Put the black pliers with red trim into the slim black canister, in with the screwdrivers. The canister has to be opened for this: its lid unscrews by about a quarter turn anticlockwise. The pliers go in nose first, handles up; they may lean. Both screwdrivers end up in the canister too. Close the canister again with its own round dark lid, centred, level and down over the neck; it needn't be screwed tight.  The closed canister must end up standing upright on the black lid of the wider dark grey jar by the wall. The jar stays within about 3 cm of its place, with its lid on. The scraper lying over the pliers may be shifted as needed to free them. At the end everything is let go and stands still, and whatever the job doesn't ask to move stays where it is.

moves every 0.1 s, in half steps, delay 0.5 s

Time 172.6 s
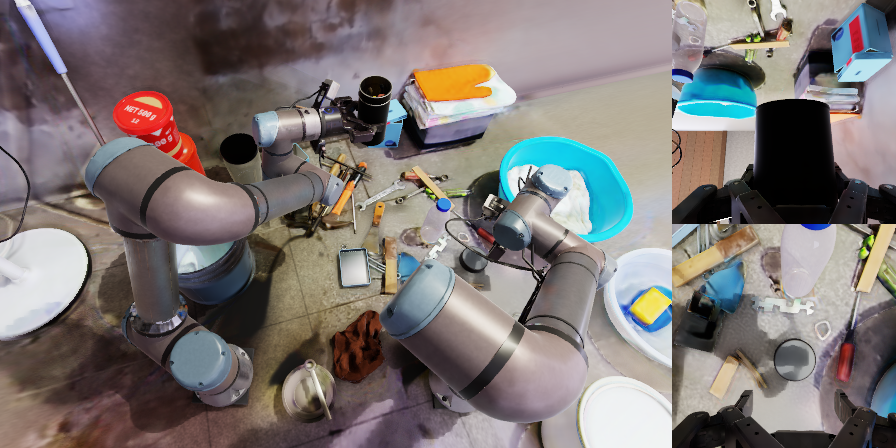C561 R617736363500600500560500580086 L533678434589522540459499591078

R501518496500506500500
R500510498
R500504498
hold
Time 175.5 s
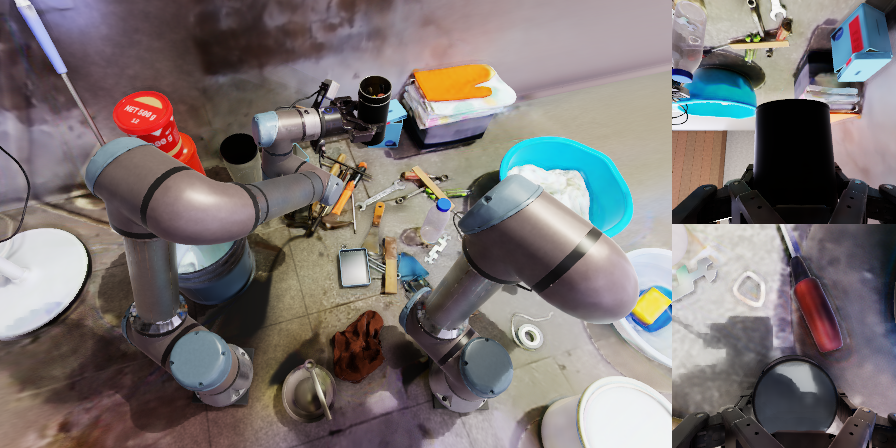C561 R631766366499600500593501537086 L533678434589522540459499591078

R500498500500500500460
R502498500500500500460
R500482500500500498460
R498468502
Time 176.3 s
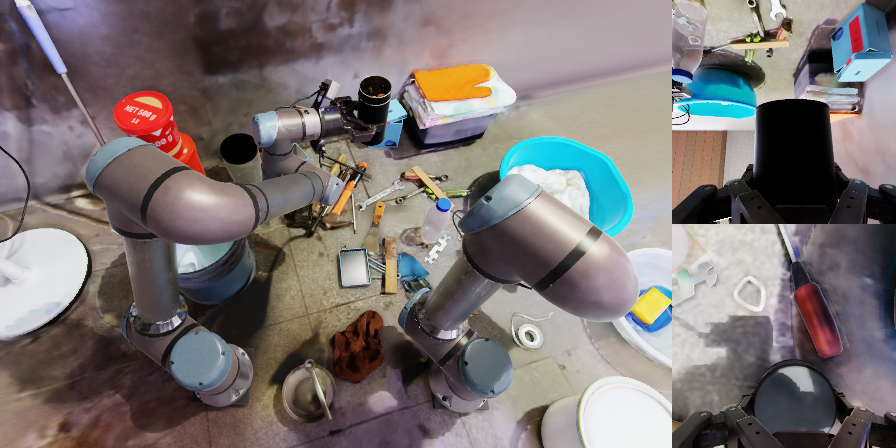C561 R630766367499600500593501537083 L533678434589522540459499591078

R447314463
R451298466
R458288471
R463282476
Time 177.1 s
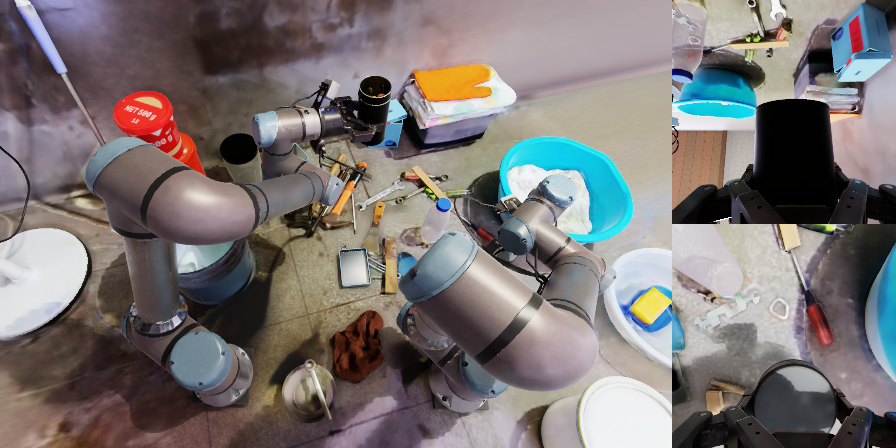C561 R624738363500600500593500537083 L533678434589522540459499591078

R387320547
R373334561
R359352575
R349366586
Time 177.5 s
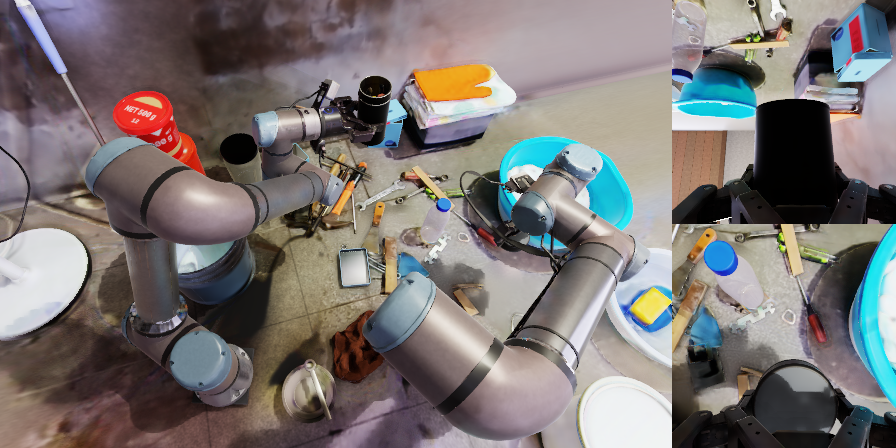C561 R618709362500600500593500537083 L533678434589522540459499591078

R340378592
R335384596
R333388597
R333390599
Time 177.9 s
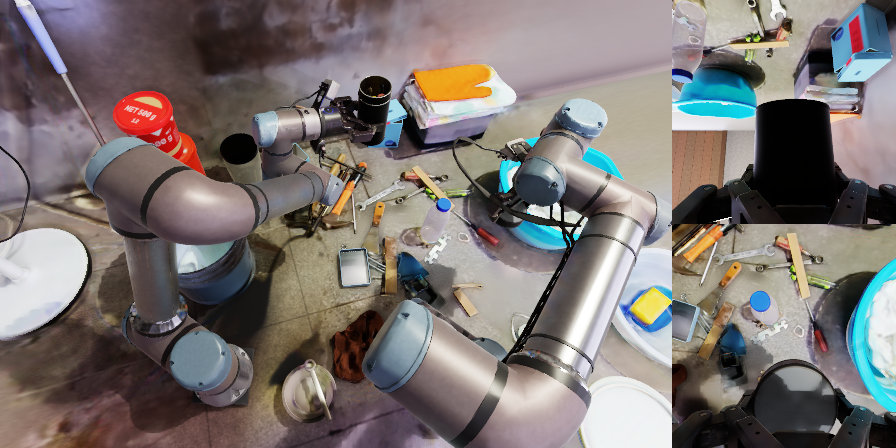C561 R606690367500600500593500537083 L533678434589522540459499591078

R333392599
R332392601
R332396603
R332398605
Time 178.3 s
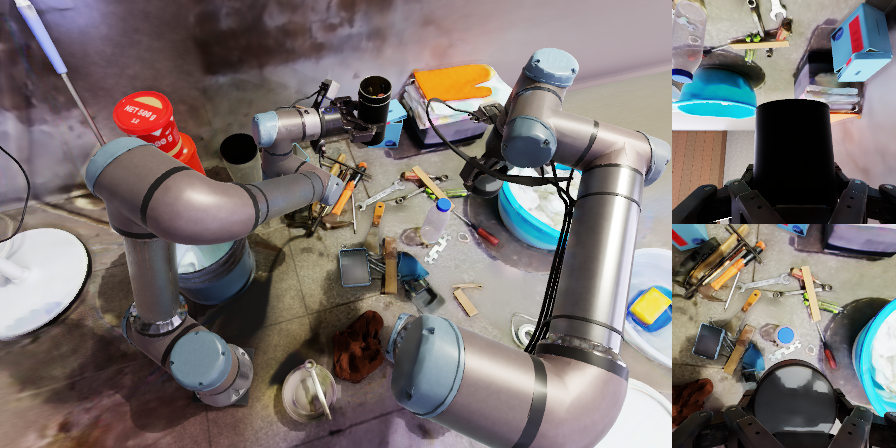C561 R585672379500600500593500537083 L533678434589522540459499591078

R339414610
R346430616
R369454611
R388474606
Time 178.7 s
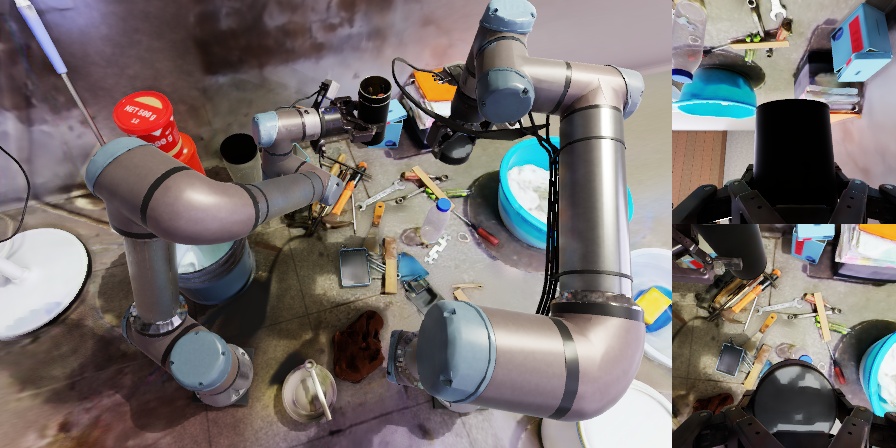C561 R568661390500600500593500537083 L533678434589522540459499591078

R418488584
R439496565
R463500543
R478502527
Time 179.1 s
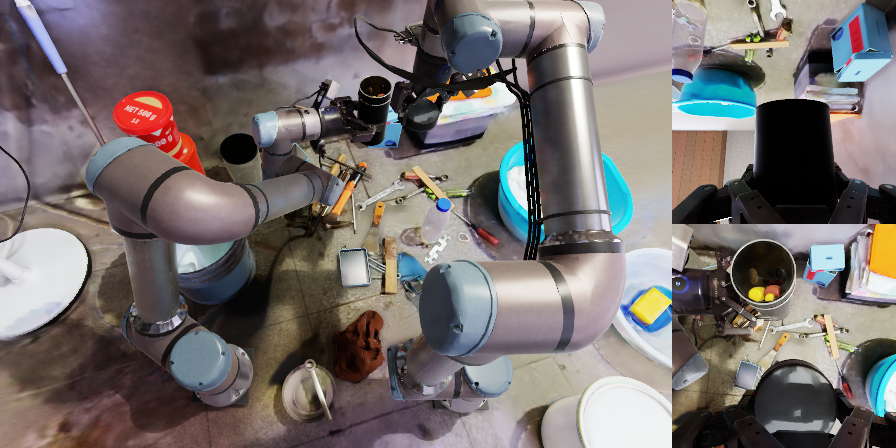C561 R546648405500600500593500537083 L533678434589522540459499591078

R490502515
R495502507
R497502504
R499502504
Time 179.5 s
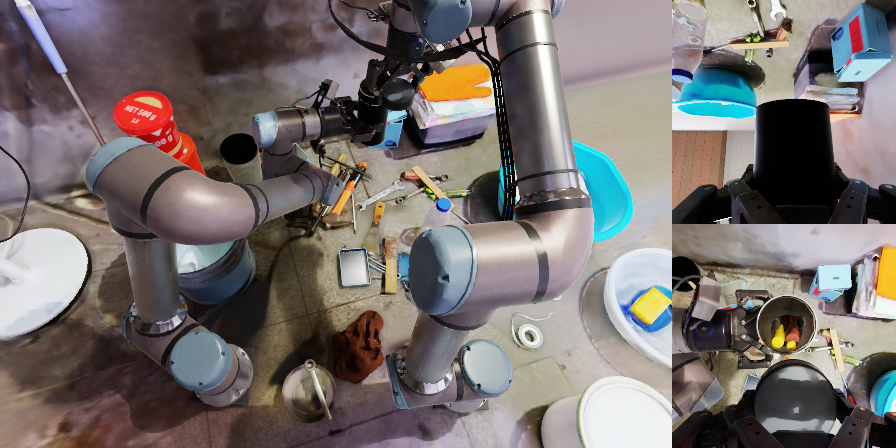C561 R537647414500600500593500537083 L533678434589522540459499591078

R500502502
hold
hold
hold
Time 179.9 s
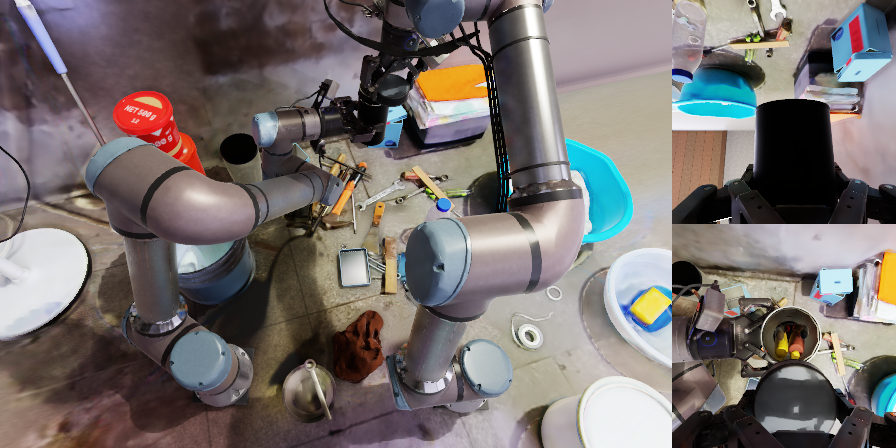C561 R535647416500600500593500537083 L533678434589522540459499591078

hold
R496504510
R493506519
R481512544
R472516564
R466520578
R464522586
R471528570
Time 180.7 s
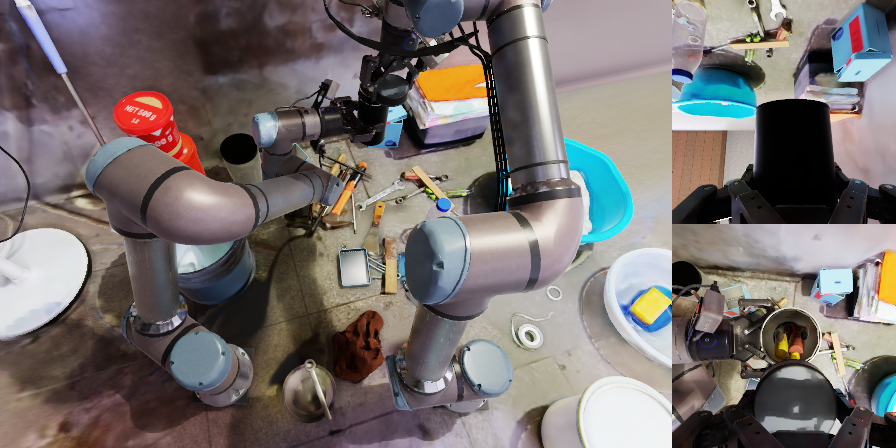C561 R535647417500600500593500537083 L533678434589522540459499591078

R478532553
R487536532
R491536519
R496534510
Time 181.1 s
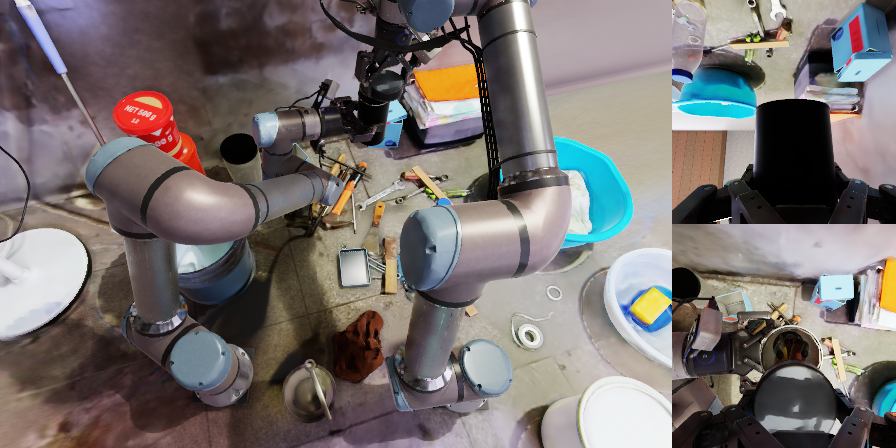C561 R532649423500600500593500537083 L533678434589522540459499591078

R497534504
R500524500
R500512500
R500504500
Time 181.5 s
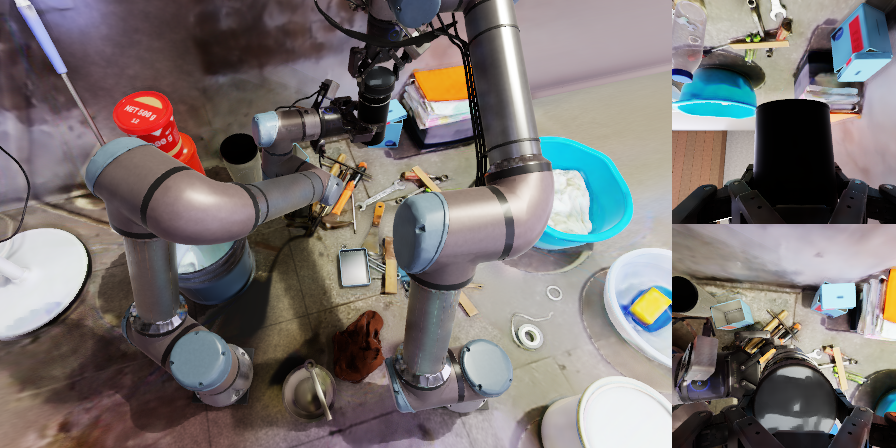C561 R529653431500600500593500537083 L533678434589522540459499591078

hold
hold
hold
hold
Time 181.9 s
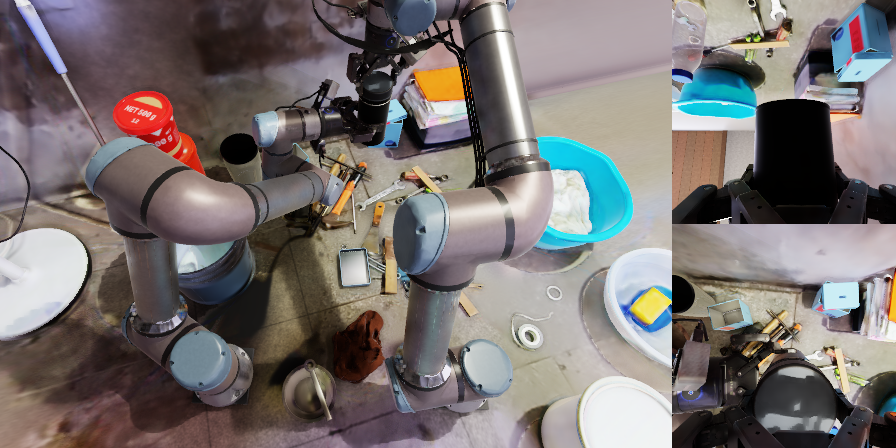C561 R529657431500600499593500537083 L533678434589522540459499591078

hold
R500500500
hold
hold
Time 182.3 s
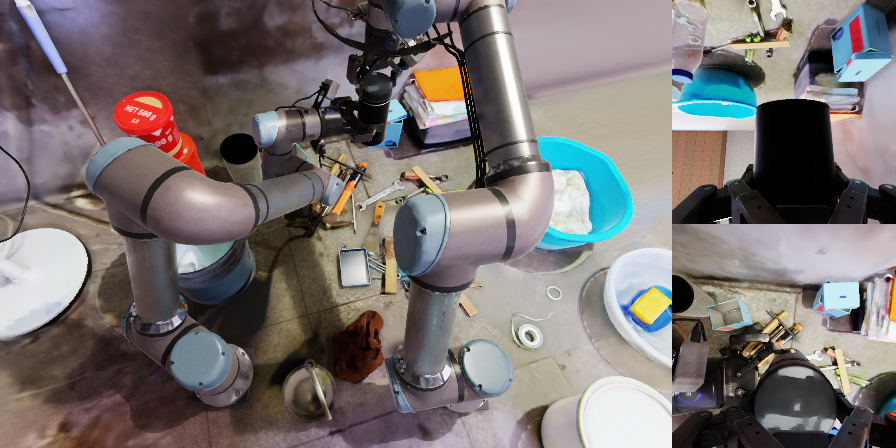C561 R529657431500600500593500537083 L533678434589522540459499591078

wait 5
R500512498
R500514498
R500514500
R500512500
R500508500500508500490
R500506500500516500490
R500504500500528500490
R500504500500536500490
R500504500500552500490
R500506500500562500490
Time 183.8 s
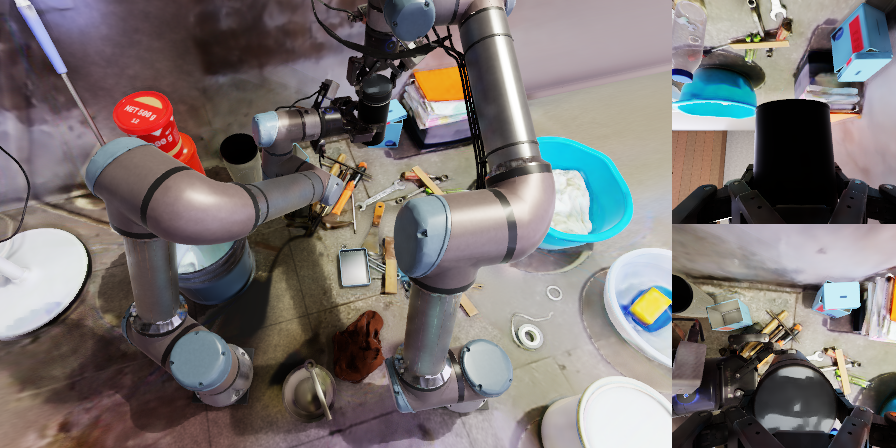C561 R529659431500600500593500537083 L533678434589522540459499591078

R500506500500572500490
R500506498500578500490
R500506498500580500490
R500504498500582500490
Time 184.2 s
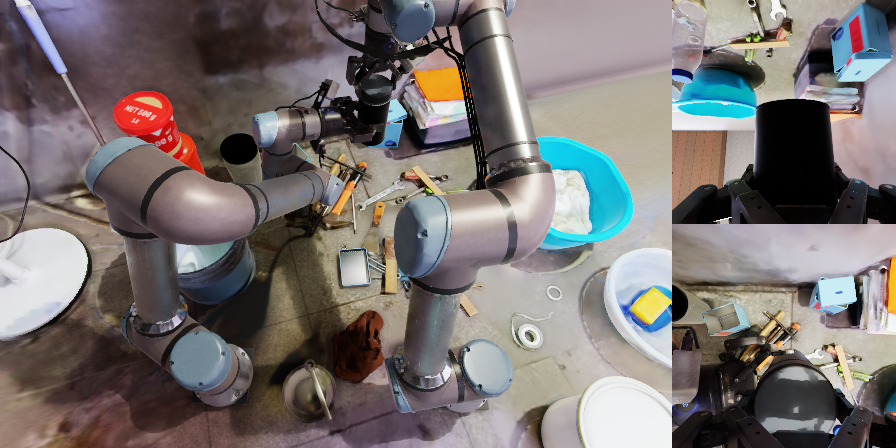C561 R529659431500600500597500526083 L533678434589522540459499591078

R500504498500582500490
R500504498500584500490
R500504498500564500490
R502504498498544500490
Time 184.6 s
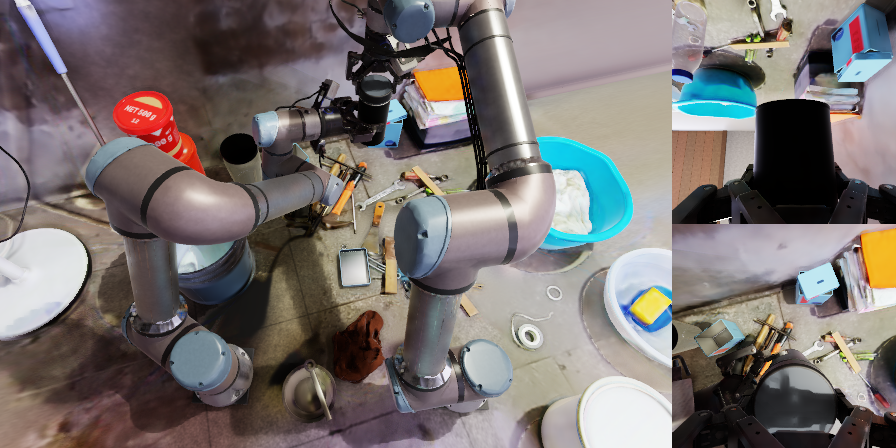C561 R529659431500600500600500496083 L533678434589522540459500591078

R502504498498524500490
R502504498498512500490
R500500500500500500490
R500500500500500500490
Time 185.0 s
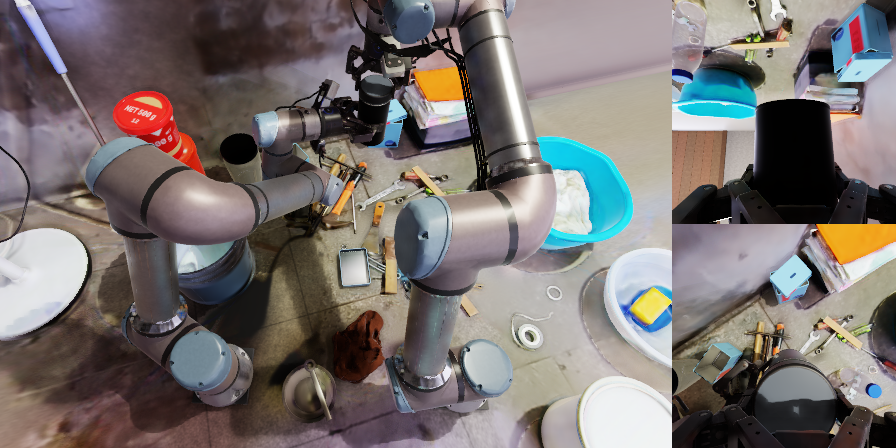C561 R529659431500600501593500462083 L533678434589522540459499591078

R500500502
R497500504
hold
hold
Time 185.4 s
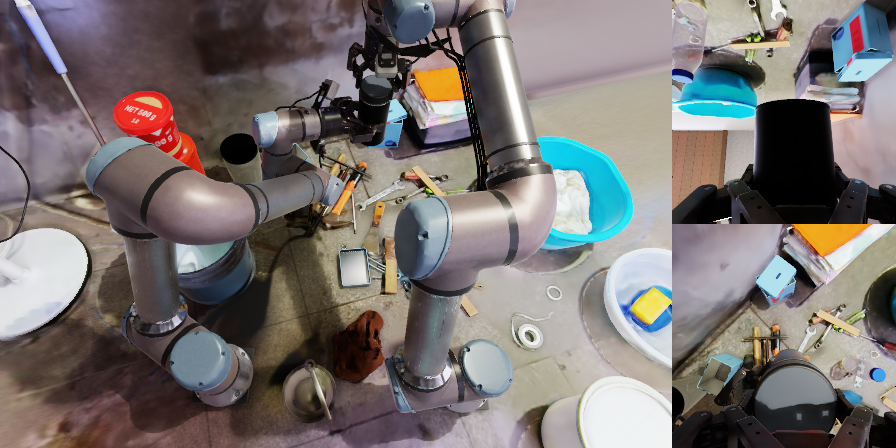C561 R529659431500600501589501454083 L533678433589521540460499591078

hold
hold
hold
R500502500500500500514
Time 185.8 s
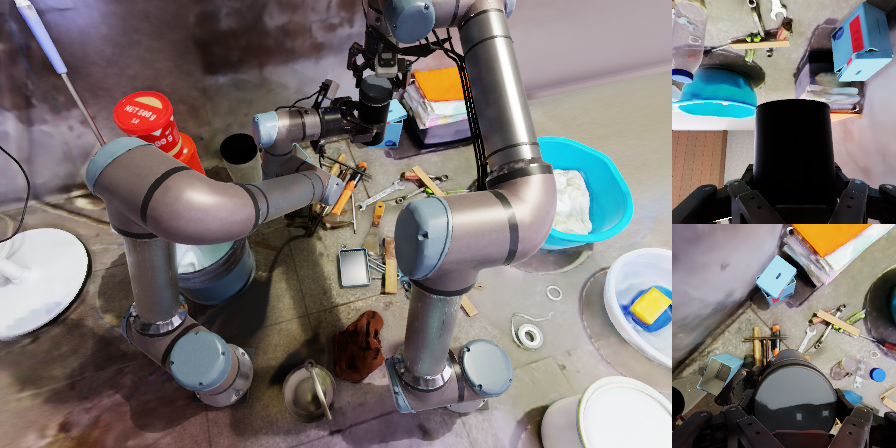C561 R529659431500600501589501454083 L533677434589521540459499591078

R500500500
hold
hold
R500486500
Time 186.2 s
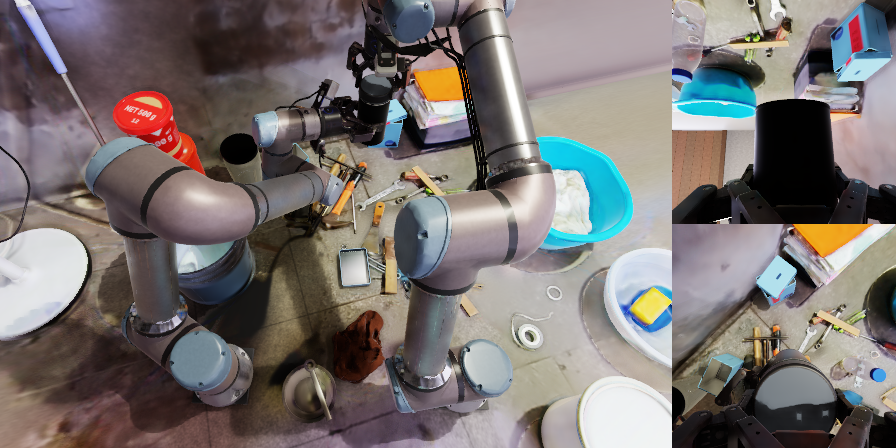C561 R529659431500600501589501454083 L533678434589521540459499591078

R500472500
R509456491
R519444483
R548448455
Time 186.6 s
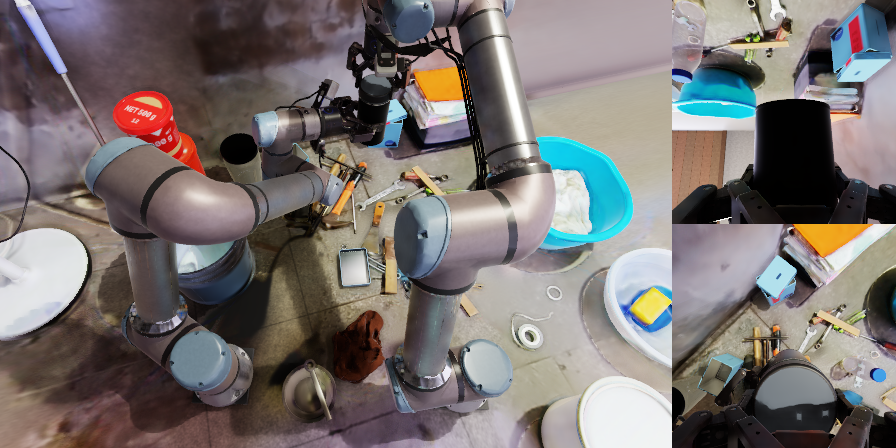C561 R529659431500600501589501454085 L533678434589522540459499591078

R574456431
R588462417 L488502502500494500490
R593472409 L475502506500486500490
R579480423 L432508520500464500490
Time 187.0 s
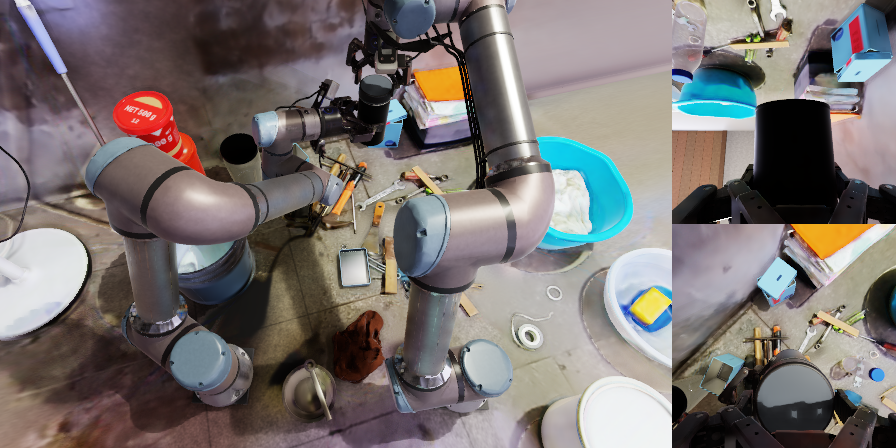C561 R529656431500600501589501454087 L533678434589522540459500591078

R563486437 L396510530500446500490
R541490458 L352514542500422500490
R526494474 L320516551500406500490
R514496486 L295520553500394498490
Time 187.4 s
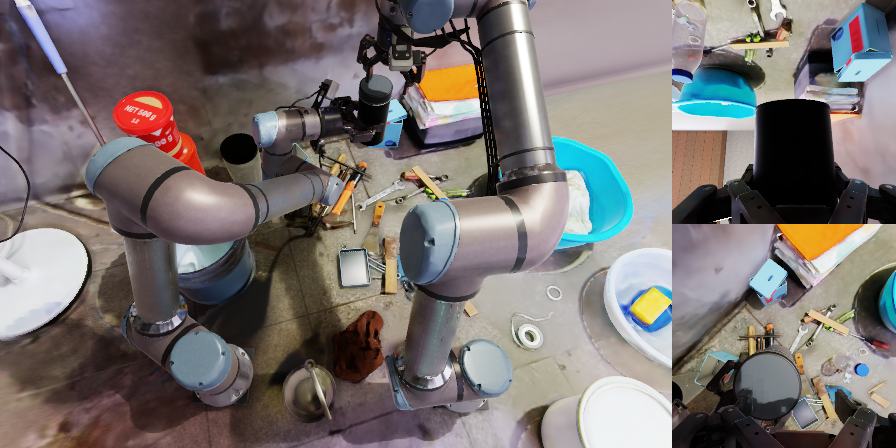C561 R536651425500600501589501454087 L532678434589522540459499591078

R507498493 L280522551500386498490
R505498495 L270526545500384498490
R503498496 L268530536502382498490
L265534526502382498490
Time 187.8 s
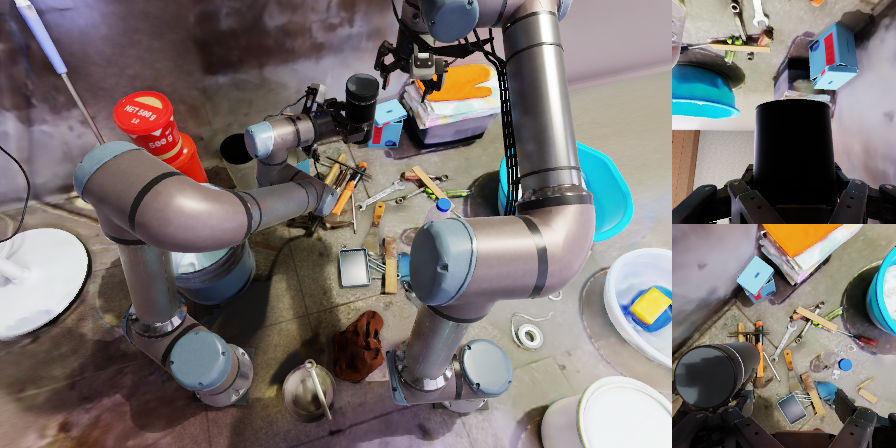C561 R544649417500600501589501454087 L519679438576522561438499578078

L265538516502380500490
L265544504502380500490
L266550496500380500490
L273554489500384500490
